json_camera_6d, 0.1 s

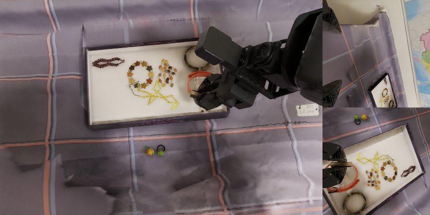R 81 -25 859, -46 15 88, 34 -88 32, 9. L -426 155 637, 23 -54 81, 96 27 -10, 92. Camera 859, 0 -33 -94
{"right": {"position": [0.081, -0.025, 0.859], "rotation": [-0.822, -0.444, -0.356, 0.337, -0.884, 0.324], "gripper": 0.009}, "left": {"position": [-0.426, 0.155, 0.637], "rotation": [0.167, -0.801, -0.576, 0.959, 0.268, -0.095], "gripper": 0.092}}

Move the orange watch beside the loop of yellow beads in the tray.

{"right": {"position": [0.078, -0.033, 0.850], "rotation": [-0.819, -0.441, -0.366, 0.337, -0.887, 0.315], "gripper": 0.000}, "left": {"position": [-0.426, 0.155, 0.637], "rotation": [0.167, -0.801, -0.576, 0.959, 0.268, -0.095], "gripper": 0.092}}
